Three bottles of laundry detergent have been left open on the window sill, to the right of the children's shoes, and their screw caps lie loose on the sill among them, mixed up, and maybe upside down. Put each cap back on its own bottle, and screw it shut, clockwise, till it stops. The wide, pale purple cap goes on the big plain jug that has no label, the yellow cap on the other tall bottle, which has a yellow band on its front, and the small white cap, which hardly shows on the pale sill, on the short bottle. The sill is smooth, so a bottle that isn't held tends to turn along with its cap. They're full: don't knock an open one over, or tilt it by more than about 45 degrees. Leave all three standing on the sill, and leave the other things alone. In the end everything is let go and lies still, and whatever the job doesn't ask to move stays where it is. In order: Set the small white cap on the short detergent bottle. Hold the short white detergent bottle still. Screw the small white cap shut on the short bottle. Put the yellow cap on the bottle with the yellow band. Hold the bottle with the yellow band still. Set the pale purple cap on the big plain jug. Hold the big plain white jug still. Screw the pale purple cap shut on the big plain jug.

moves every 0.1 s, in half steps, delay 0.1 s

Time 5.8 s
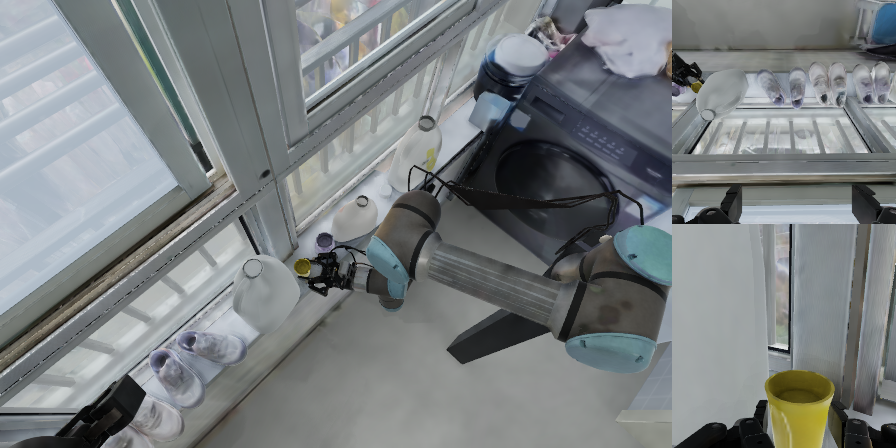C565 R471803356406524526527500596053 L432619251466588533428499431087

R500502500500500500460
R500502500500500500460
hold
R507484500501500498490 L507510517500500500468
R513468499505500496490 L518522534500500500468
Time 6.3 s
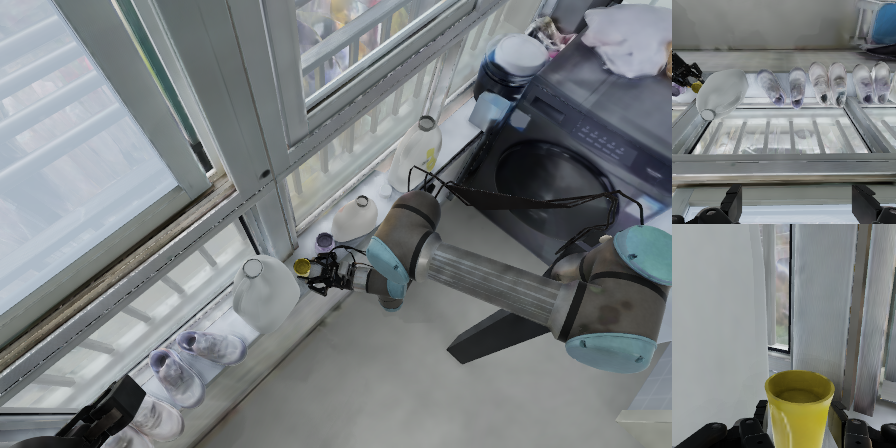C565 R471803356406524526527500596053 L432619251466588533428499431087

R538430505530500482490 L528546583500500500468
R561390514557500471490 L536568623
R582356533583500455490 L545588659503514500481
R600332548601502446490 L552602683506526499495
R607320570611502439490 L564612694510540500500
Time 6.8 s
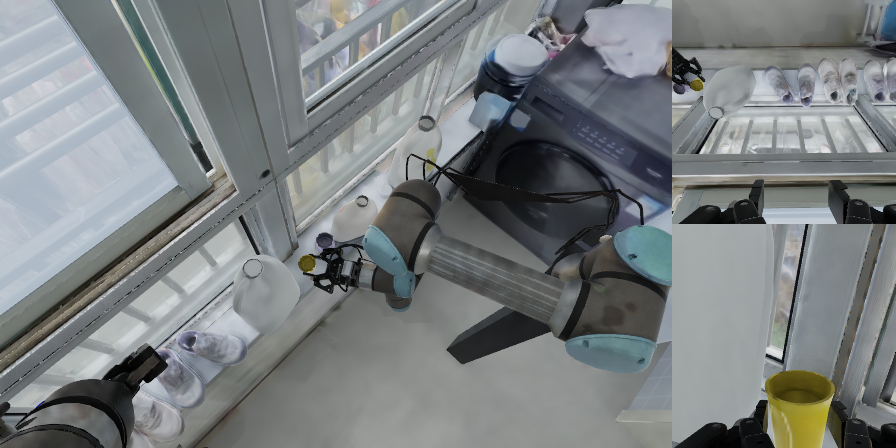C565 R477792357409529531526479594053 L436626265467588534427499432056

R610314587615502437490 L575618696513548499500
R607316605618502436490 L587622693513554499500
R606318618619502434490 L595624689514558500500
R604324631618502436490 L606626684514560500500
R602330640616502435490 L612628678514560500500
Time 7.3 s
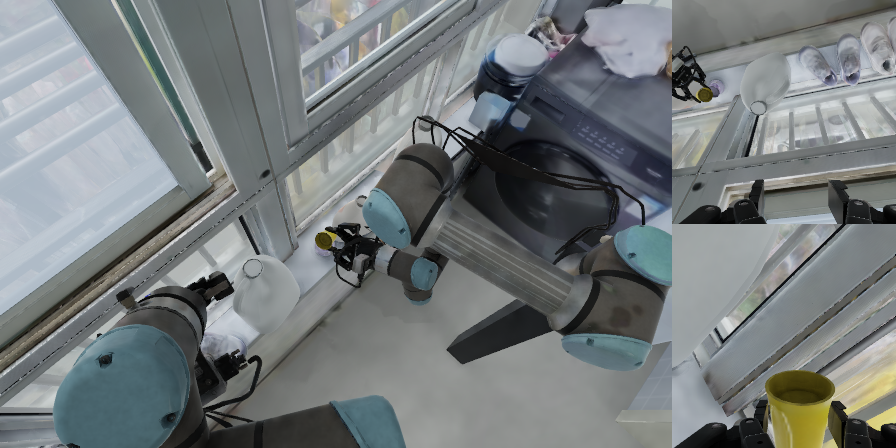C565 R493766371420532551510424564053 L447643294477586546413503451055

R603338650616502435490 L620628674514560500500
R605344657616504435490 L624628668513560499500
R609354662615504437490 L629628664513560499500
R612360664615504437490 L633628662514558498500
R619370664615504437490 L636630661514556498500
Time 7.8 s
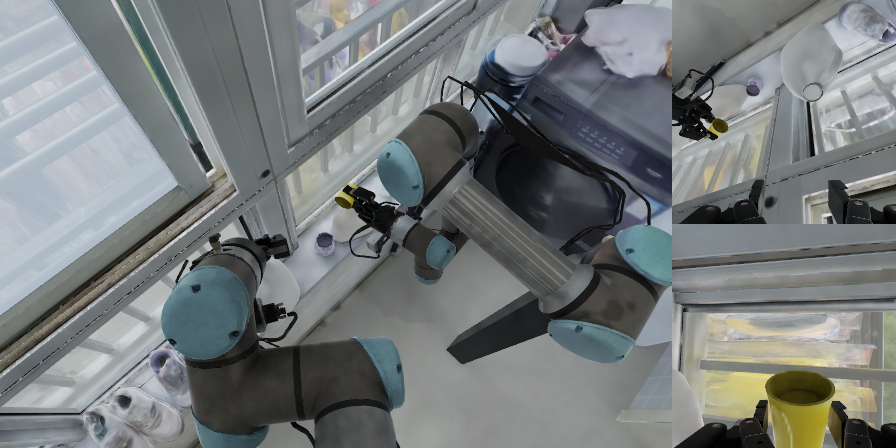C565 R508743393430521568480402509053 L464662320493582557402506481055

R625378666615504437490 L637630660513556499500
R637390664615504437490 L638628658513554499500
R645400663615502437490 L640626659514554500500
R657414656614502438490 L640626659513552499500
R666426650614502438490 L640626659513550499500
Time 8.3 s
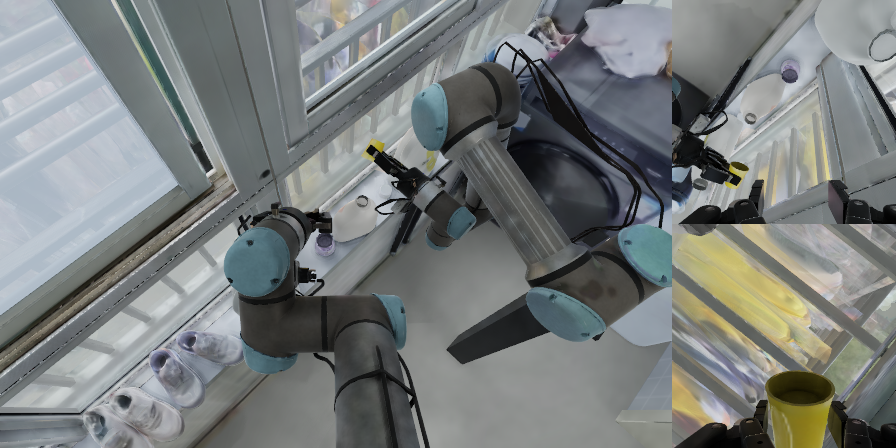C565 R527725418434499575451425456053 L484681344511578562401507510055

R675448637611504439490 L640626659513550499500
R681462625607504441490 L640626659513548499500
R667480600596504447490 L639626661513548499500
R652494579585504452490 L637624660513546499500
R620508555562502463490 L636624661511544498500
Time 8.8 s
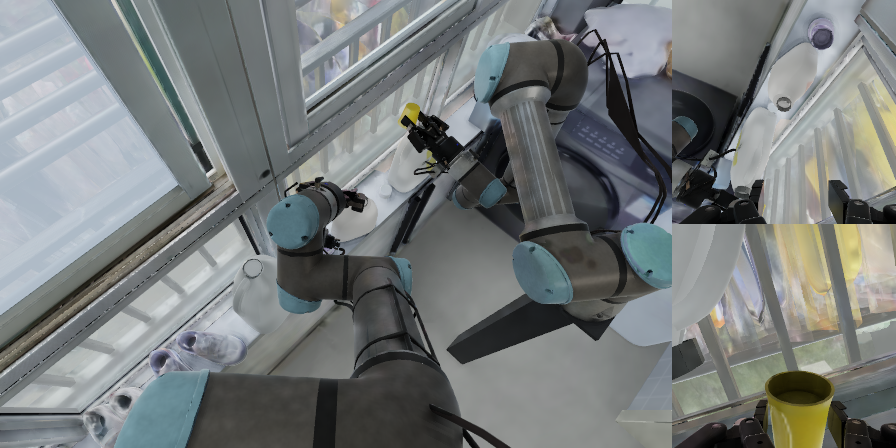C565 R552717439431478569435477428053 L505699369527574562406506535055

R593518538544502472490 L635624663510544500500
R562518524527502482490 L634624665510542500500
R538514512514500490490 L633624666510542500500
R520508507508500496490 L630626667510540500500
R510504502 L627626667510540500500
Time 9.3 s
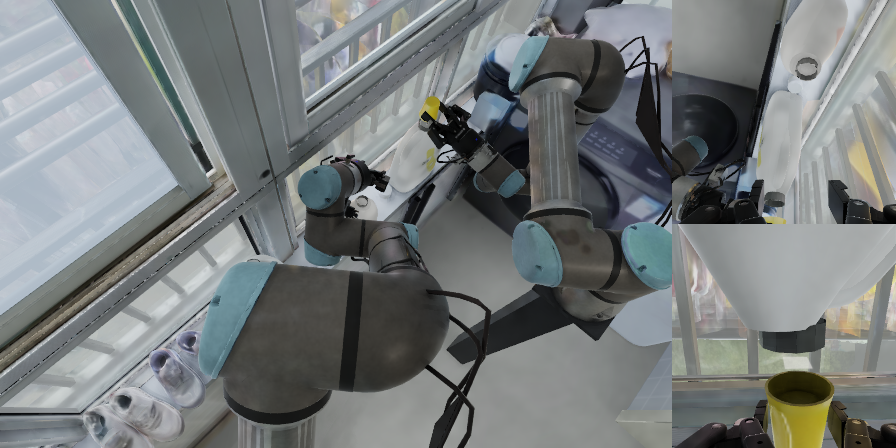C565 R565719445429472564433502426053 L525717394541570558417503555055

R504500501 L624624665510538500500
L621622663510536500500
L606610645507528500500
L594598627504520501500
L573580598503512500500
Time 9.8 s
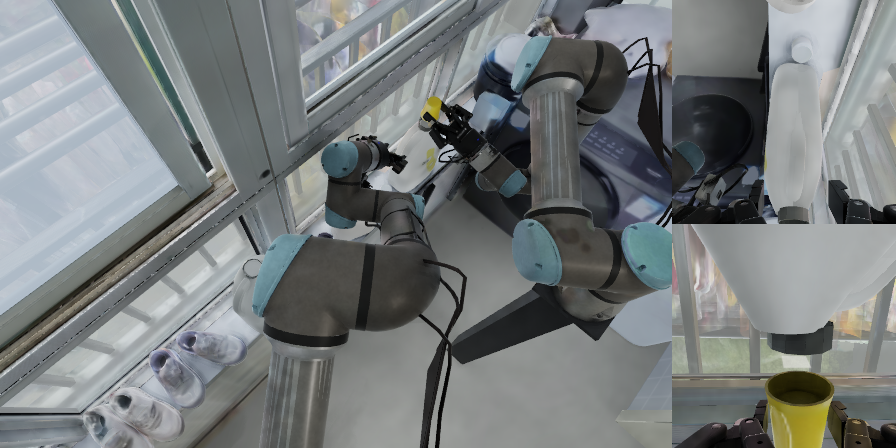C565 R566719445428472564433503426053 L542735418552567553428500570055

L559566573500508500500
L540546548
L525530527
L515518513
L508510506
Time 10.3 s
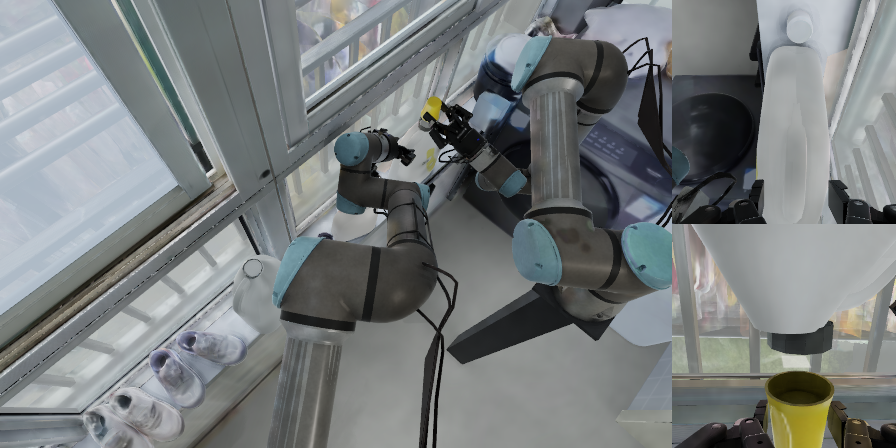C565 R566719445428472564433503426053 L550744429554567551431500573055

L506506502
L504504501
L503502500
hold
hold
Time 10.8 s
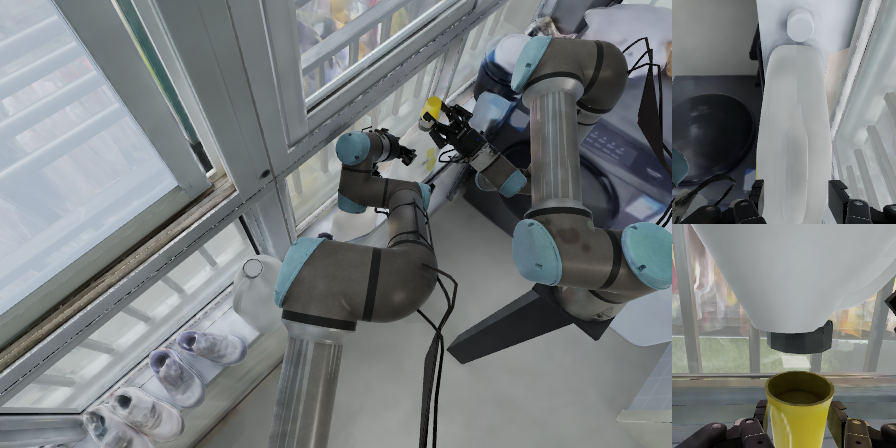C565 R566719445428472564433503426053 L551745430554567551432500573055

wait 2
R499506502
R496510502500502500490
R493524507498504499490
R489536509498506499490
R488546511498506499490
R489550509498506499490
R490550508
R494548505
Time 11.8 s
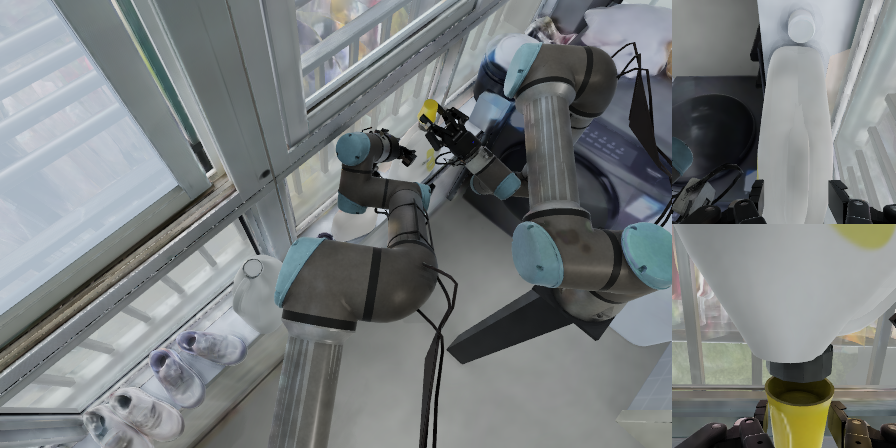C565 R564724446430472566431503428053 L551745429554567550432500573055

R496540502
R499534502
R500524500
R500518500
R498512499500500500523
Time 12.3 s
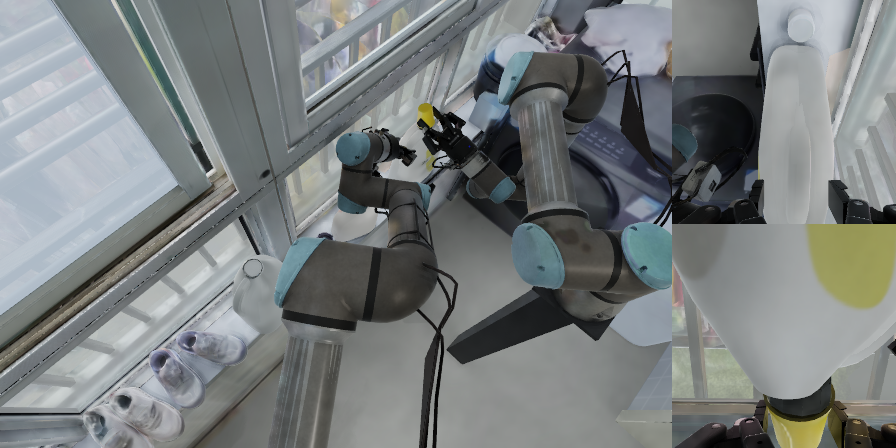C565 R564729447431472567430504429053 L551745429554567550432500573055

R500508497499500502523
R500508497497500500523
R500508497497500500523
R500508497497500500522
R500504500500500500506
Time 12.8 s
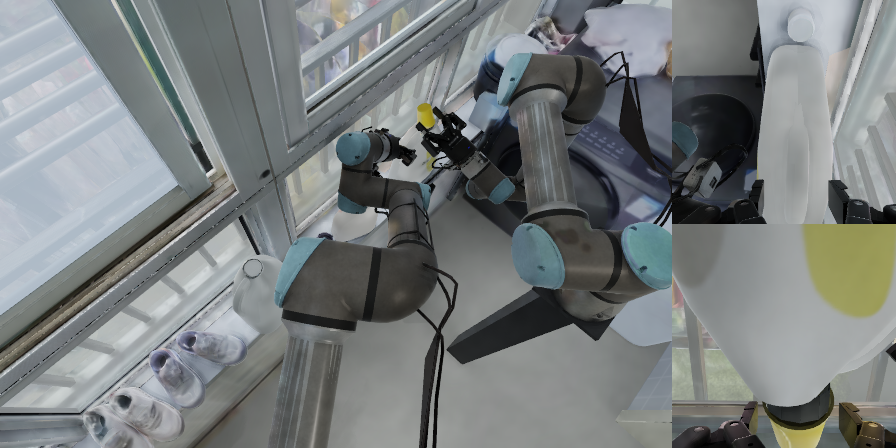C565 R564729447431472567430503429072 L551745430554567550432500573055

hold
hold
hold
hold
hold
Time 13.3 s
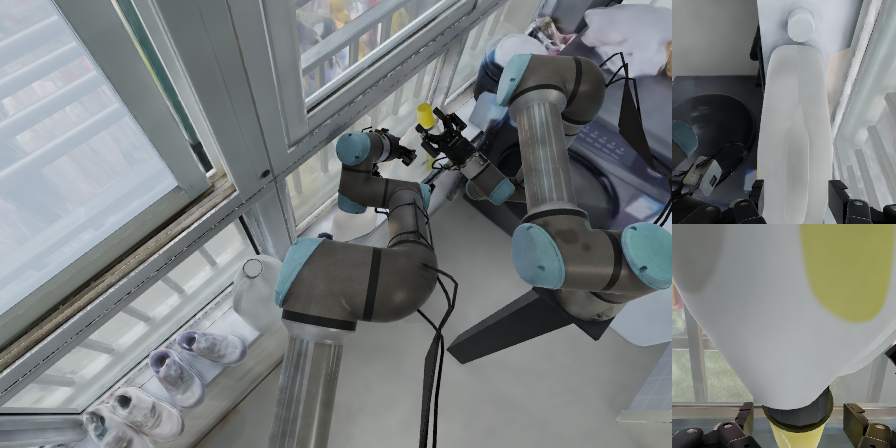C565 R564730447431473567430503429075 L551745430554567550432500573055

hold
R501494498488500489500 L503508502500498500500
R502490497476500476500 L507514505500496500500
R506480495452496450500 L516530511500494500500
R509472494433494429500 L527546517500494500500
R510470490425486416500 L534552521
R510472485424480413500 L536554525
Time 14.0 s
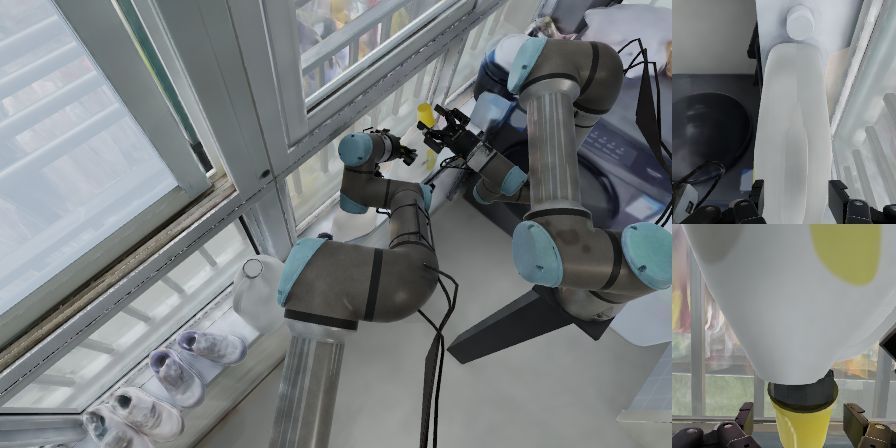C565 R565728448428497570430504428075 L552747431553567552430500571055

R507482476439478430500 L529542521
R508486471443472428500 L523536516
R507490469444464427500 L519528511
R508492471449458423500 L513522506500500500460
R505492472457460433500 L509516501500500500460
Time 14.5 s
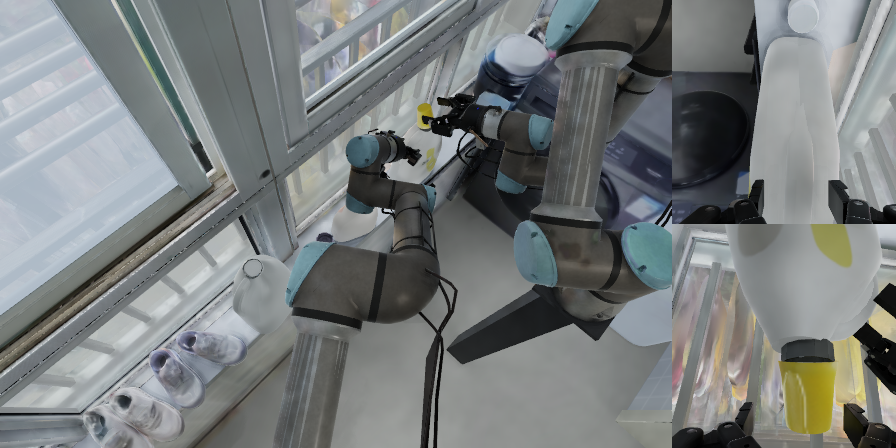C565 R566725448430543557439504421075 L556752435553567553429500571055

R508490471457450426500 L506512499498500499460
R509488470460434411500 L504510498
R513486470462418398500 L504508498498500499460
R514486473467416401500 L505508496497500500472
R513484475475416407500 L505508496499500502476
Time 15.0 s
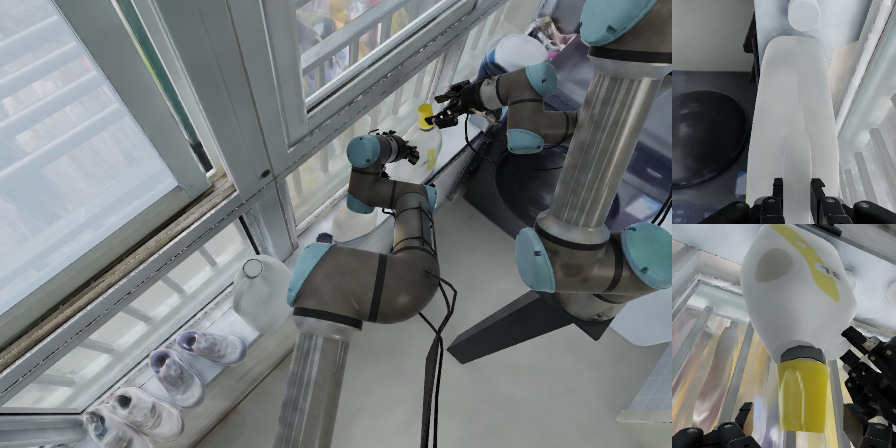C565 R567726446441574531459506409075 L557752435553567553429500571024

R512482476480430427500 L502508497499500502477
R509480480487450449500 L502508497499500502477
R506484487492470473500 L502508497
R503488492496484485500 L502508497
R502492497499492494500 L501508496
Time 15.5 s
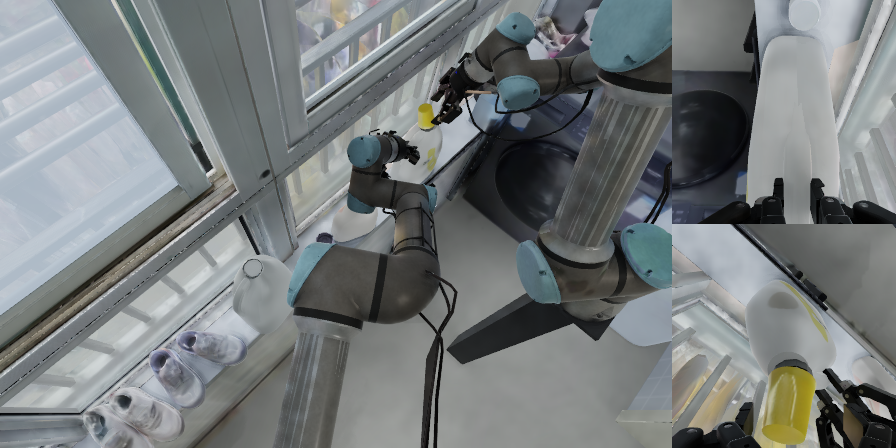C565 R568724443464593508492505400075 L557752435552567553429500571023

R501496498 L501508496
L501508496
L501508496
L501508496
L501508496
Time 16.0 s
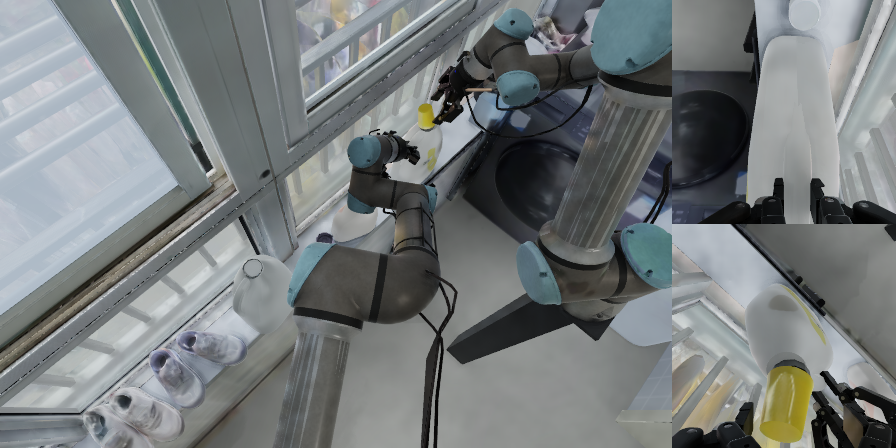C565 R569723443466594506495505400075 L557752435552567553429500571023

L501508496
L501508496
L501508496
L501508496
L501508496
L501508496
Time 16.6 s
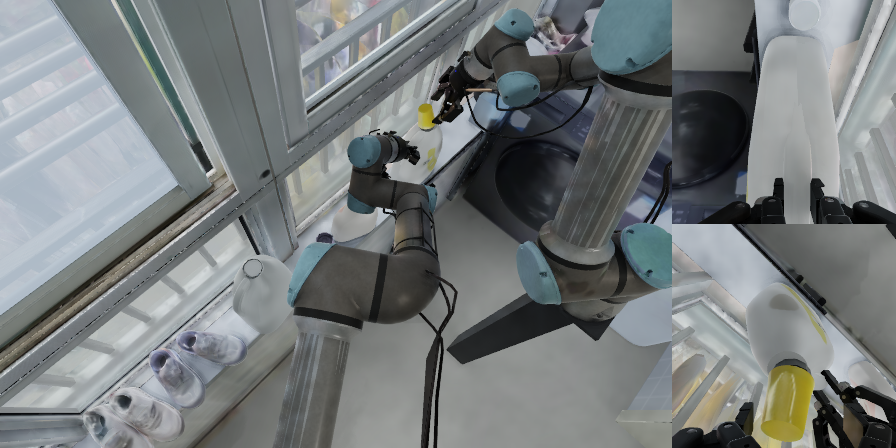C565 R569723443465593507494505400075 L557752435552567553429500571023

R495502504493502495500 L501508496
R490502508487504494500 L501508496
R481506516478508490500 L501508496
R474510523470512484500 L501508496
R473516520473512486500 L501508496
R476522517478510487500 L500508497
R483522510484506491500 L500508497
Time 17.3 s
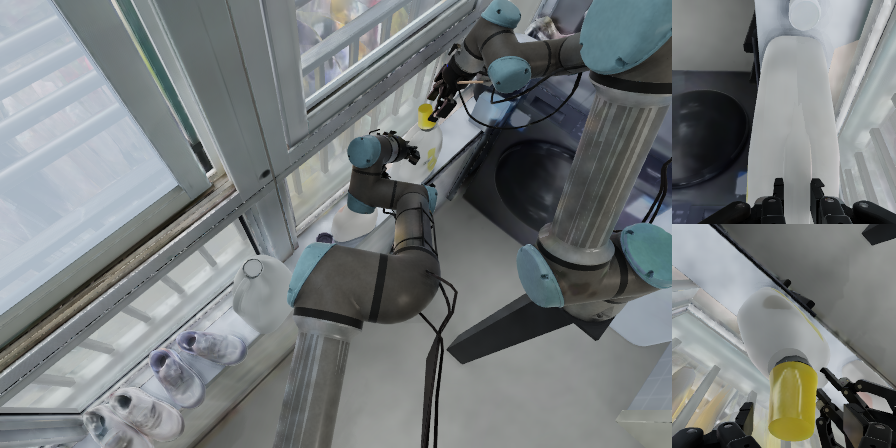C565 R566725445470595498490495401075 L557752435552567553429500571023

R487520505492502494500 L500508497
R492514504 L501508496
R494508501 L501508496
R497504500498500499460 L501508496
R499502502500500500460 L501508496
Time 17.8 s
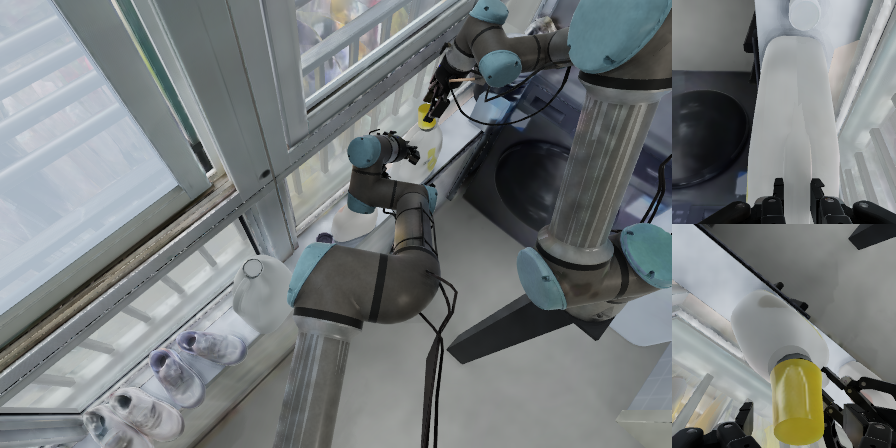C565 R564727446473596494488490401075 L557752435552567553429500571023

R499500502500500500460 L501508496
L501508496
R499496502500500500460 L500508497
R496492502500500500460 L500508497
R497484500502502504460 L501508496
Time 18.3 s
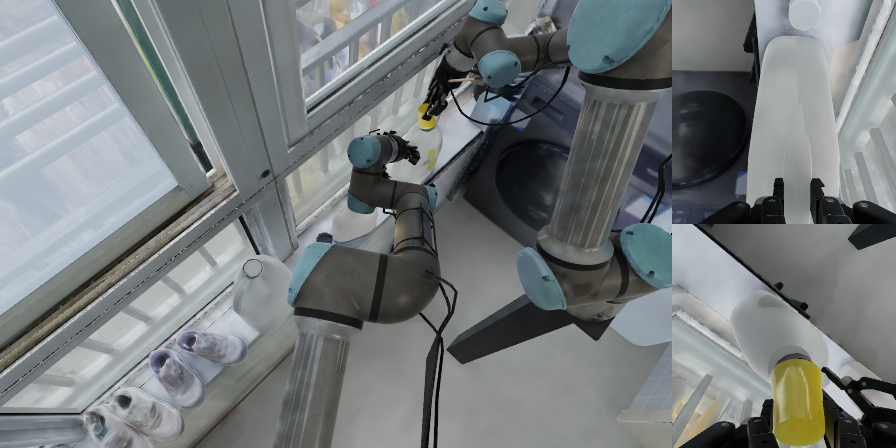C565 R564728446473596493488490401044 L557752435552567553429500571023

R497478500504502508460 L501508496
R502470497513506519460 L501508496
R510466492519508528490 L501508496
R517464490527512538490 L501508496
R522464486532514545490 L501508496
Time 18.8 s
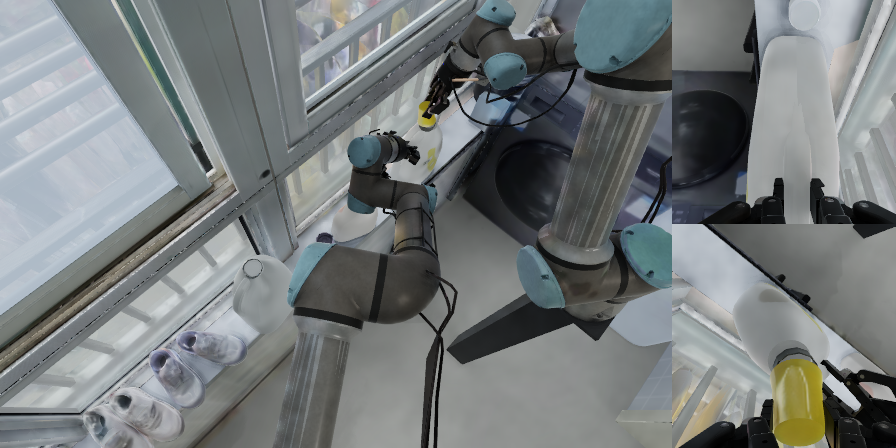C565 R564725446467594498486493401044 L557752435552567553429500570023

R521468488530512541490 L501508496
R518474488525510534490 L501508496
R511480491518506523490 L501508496
R507486493511504515490 L501508496
R505492496507502507490 L501508496
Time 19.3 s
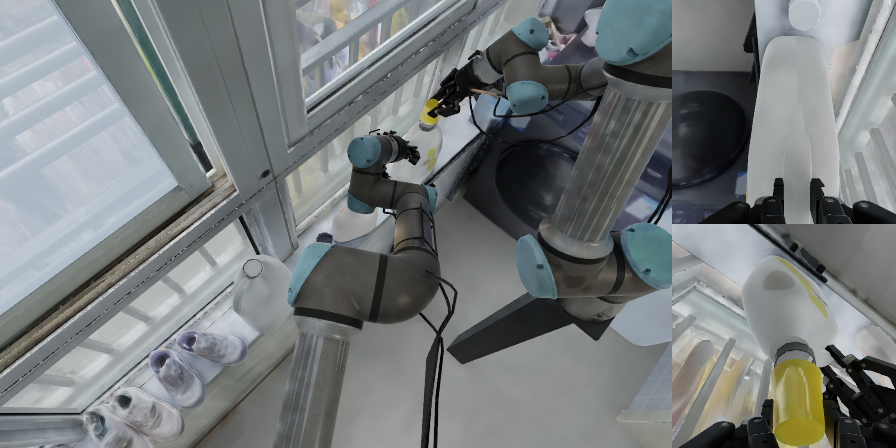C565 R567721445450586513481503402044 L557753435552567553429500570023

R504494498 L501508496
R501496498 L501508496
L501508496
L501508496
L501508496
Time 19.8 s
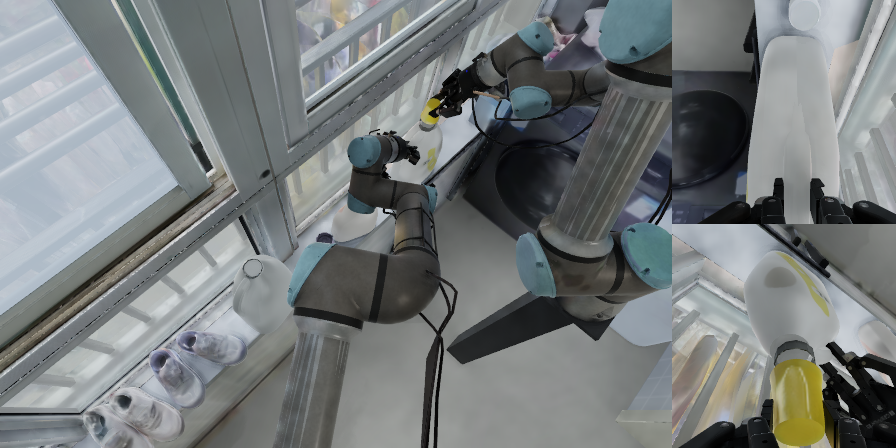C565 R567720444448584515480505402044 L557753435552567553429500571023

L501508496
L501508496
L501508496
L501508496
L501508496
R502508501 L501508496
R502514501497498500490 L501508496
R500528503 L501508496
R500540503497496500490 L501508496
R500546503 L501508496
R499548504 L501508496
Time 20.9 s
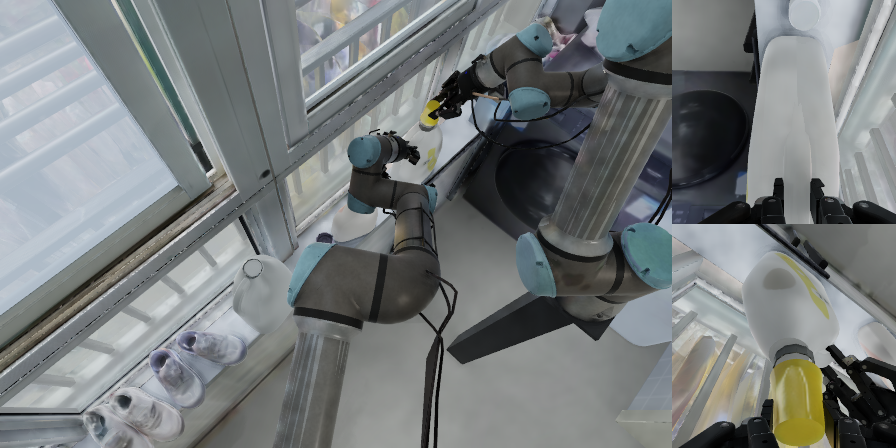C565 R567723444448584514481504402044 L557753435552567553429500571023

R500544503 L501508496
R500540503 L501508496
R502532501 L501508496
R502524501 L500508497
R502516501 L500508497
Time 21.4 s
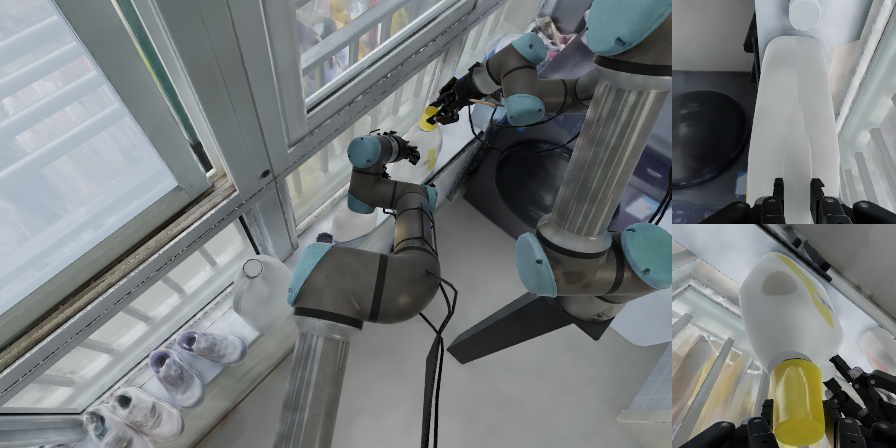C565 R567728445447584513482504402044 L557753435552567553429500571023

R502510501 L500508497
R500508500 L500508497
R500506500 L500508497
L500508497
L500508497
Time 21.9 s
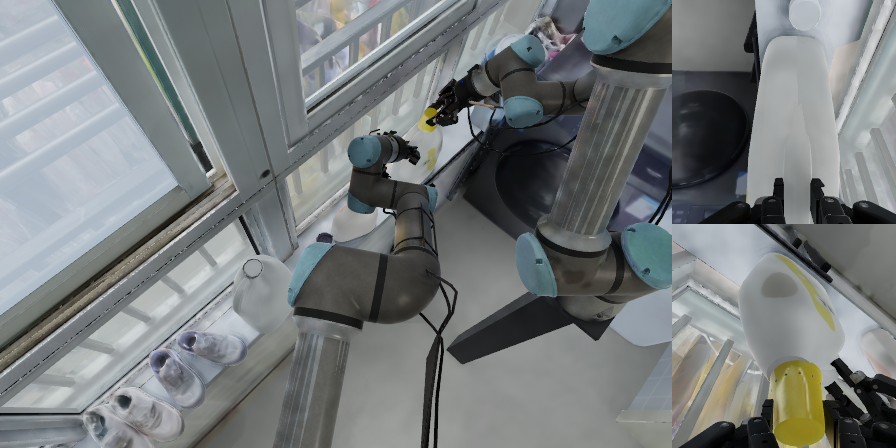C565 R567730445447584513482504402044 L557753435552567553429500571023

L500508497
L500508497
L500508497
L500508497
L500508497
L500508497
L500508497
R500498500 L500508497
L500508497
R500498500500504500490 L500508497
R500498500500510500490 L500508497
R500498500502524501490 L500508497
R500498500502538501490 L500508497
R502498501500554503490 L500508497
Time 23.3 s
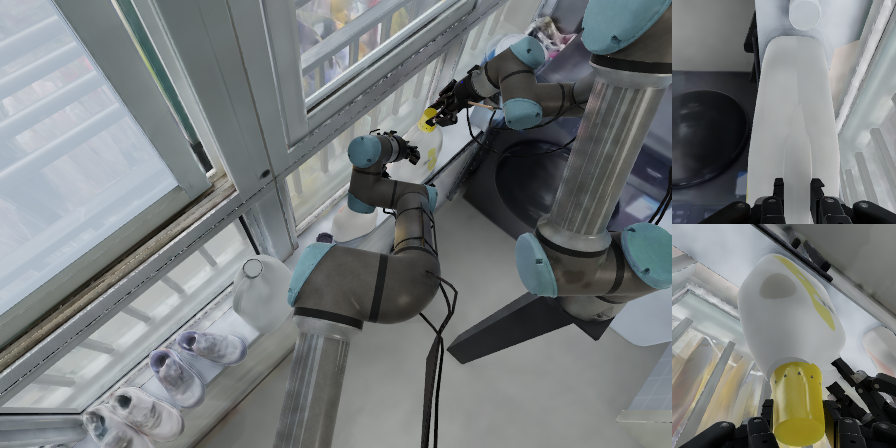C565 R567730445448584515477504403044 L557752435552567553429500571023

R502500501500568503490 L500508497
R502498501499580504490 L500508497
R502498501501586506490 L500508497
R502498501501592506490 L500508497
R502498501501596506490 L501508496
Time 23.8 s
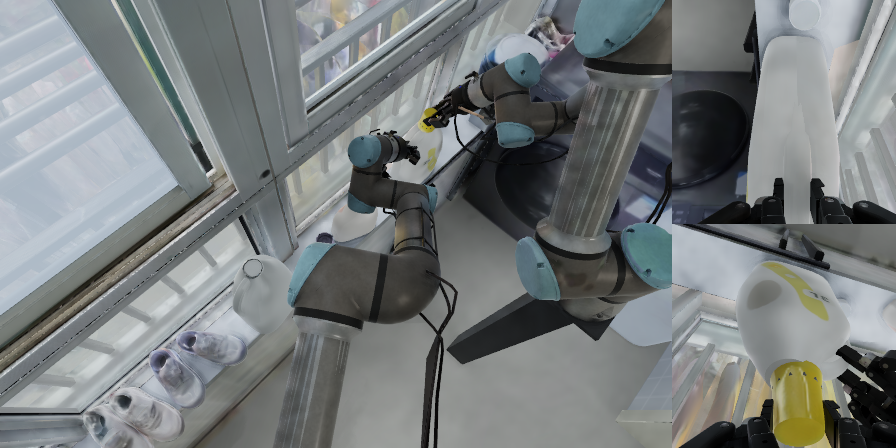C565 R567730445456584533445503417044 L557753435552567553429500571023

R502498501501600506490 L501508496
R503498502501602506490 L501508496
R504498501501600506490 L501508496
R504498501501600506490 L501508496
R503498500501596506490 L498508496
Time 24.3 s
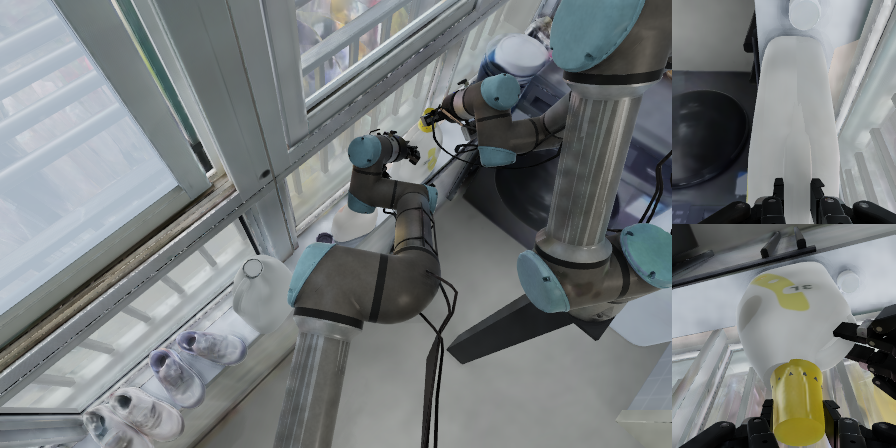C565 R568730445476583551411502455044 L557753435552567553429500571023

R503498500501592506490 L498508496
R503498500501588506490 L498508496
R503498500502584504490 L498508496
R503498500502574504490 L498508496
R503498500500568503490 L498508496
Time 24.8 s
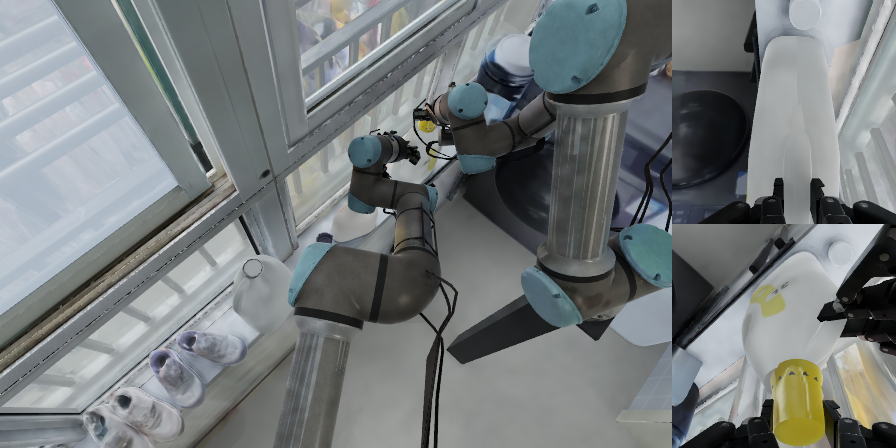C565 R568730445500582557400499501044 L557753435552567553429500571023

R502498501500554503490 L498508496
R502498501502542501490 L498508496
R502498501500528500490 L498508496
R502498501500516500490 L498508496
R502498501500508500532 L498508496
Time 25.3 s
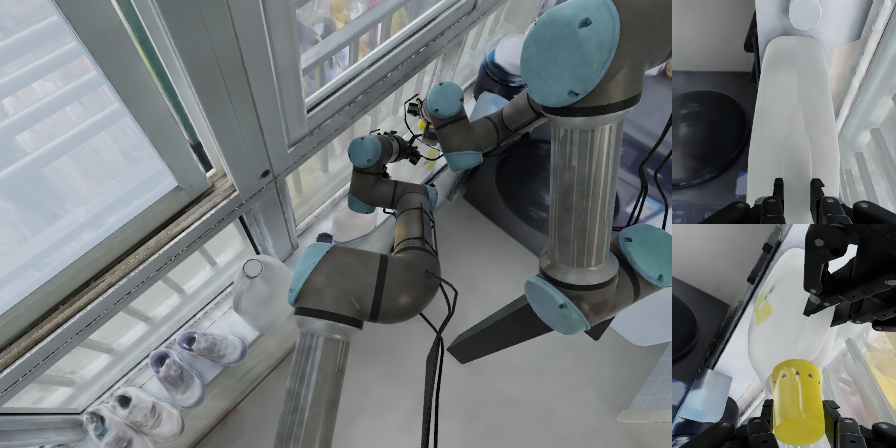C565 R568730445514582555404498527043 L557753435552567553429500571023

R500498500500504500532 L498508496
R499490494500502500532 L498508496
R498480489500500500532 L498508496
R495472482500500500531 L498508496
R492466477500500500514 L498506496
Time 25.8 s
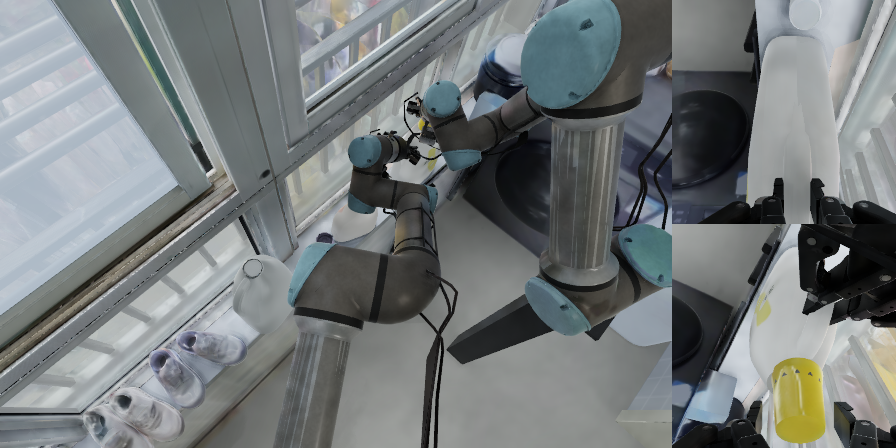C565 R568729445515582555405498530069 L557753435552567553429500571023

R494472481 L498508496
R495480487 L498508496
R496488492 L498508496
R498494496 L498508496
R498496496 L498506496
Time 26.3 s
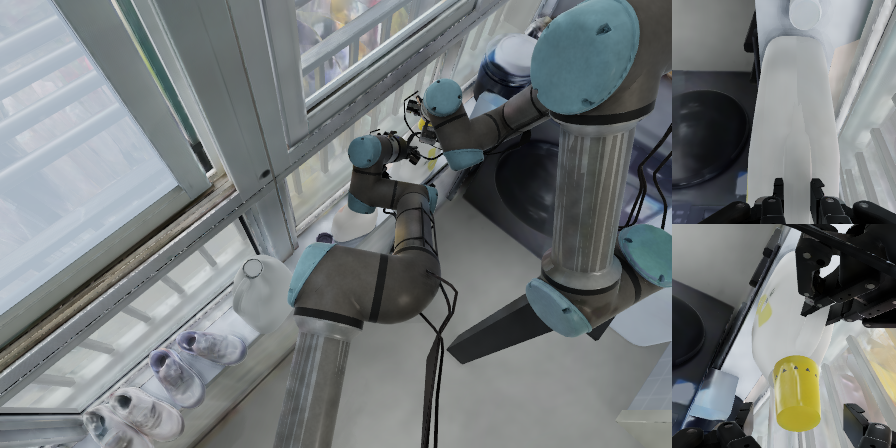C565 R568726443516582555405498530075 L557753435552567553429500571023

L498508496
L498508496
L498508496
L498506496
L498506496
L498506496
L498506496
L498506496
L498506496498500499532
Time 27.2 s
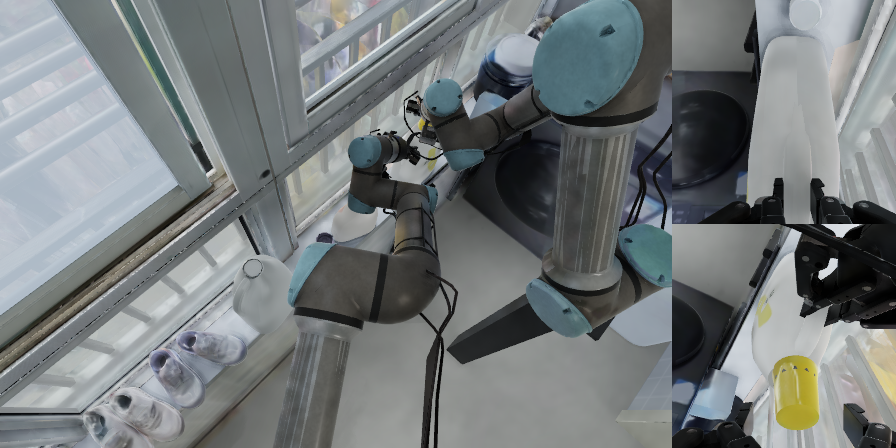C565 R567725442515582555405498530075 L557753435552567553429500571023

L498506496498500499532
L488494486498500499540
L477480477500500500540
L449472444499500502540
L424456420499500504540
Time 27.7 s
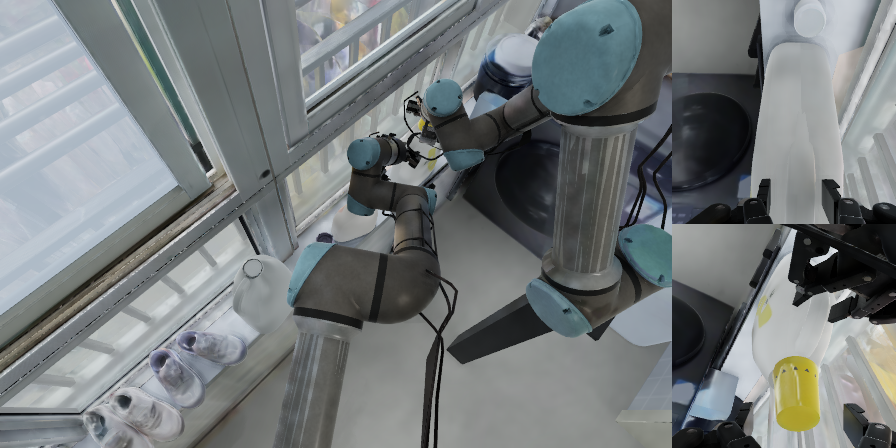C565 R567725442515582555405498530075 L556754433553567552429501571052

L403486384494500508528
L387516358489500512525
R489500488 L372536342486500517520
R478498472 L362546335483500517507
R451540444496508502500 L348548337483500517500
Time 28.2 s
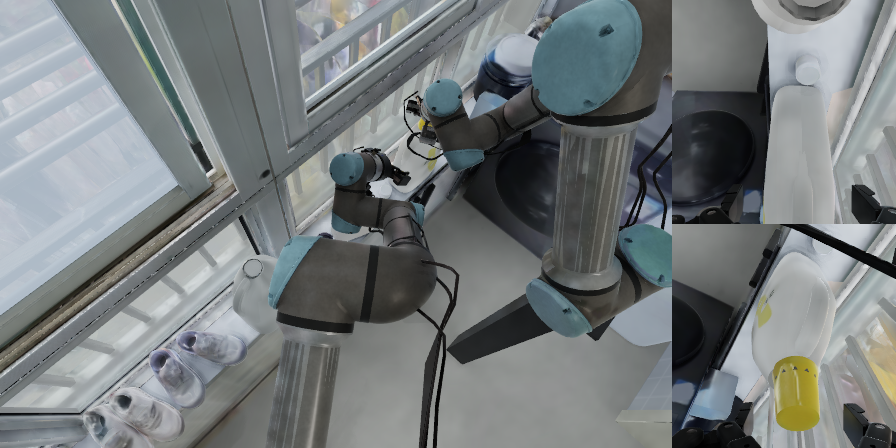C565 R567725442515582555405498530075 L542754416550572549429501571087

R429580421492518504500 L338546340483500517500
R420626402489530509500 L335552353486500517500
R415662392485538511500 L333558361487500515500
R427686388480550515489 L354564388491500513500
R438702386476558517489 L375568410493500510500
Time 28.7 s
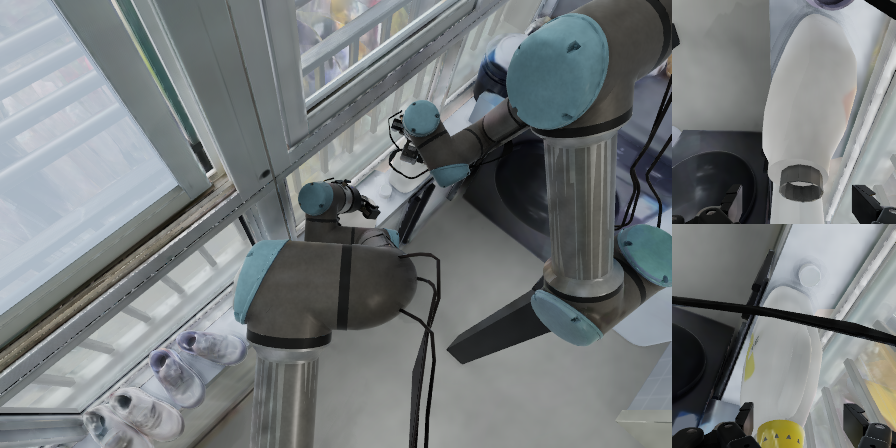C565 R557738431518585549409496540075 L519763393543580542429501571087

R453716406471572521489 L414564442495500507500
R465726424466584525490 L445560467
R460724474464588524500 L469548481
R452716516464586524500 L484530491
R451688542470570518500 L491516499
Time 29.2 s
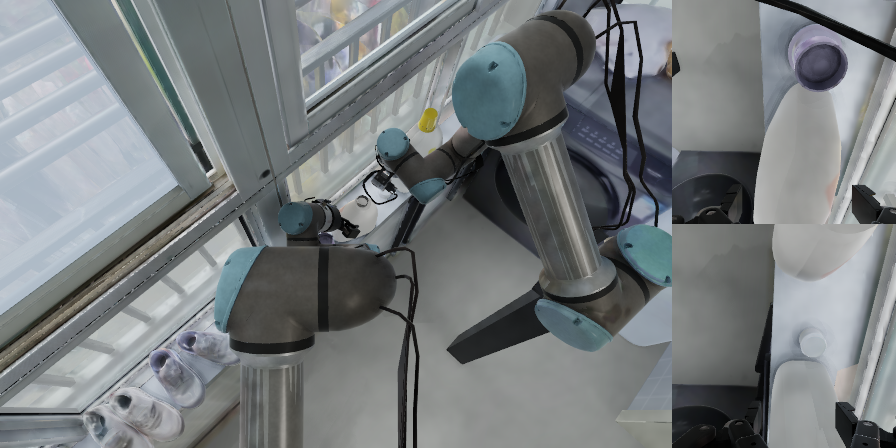C565 R549770419522593528430495571064 L507772384540583540429501571087

R452662554477556516500 L494506501
R465630546486536510500 L496502502
R476604537491522506500
R487570522495512504500
R494544513497506500500
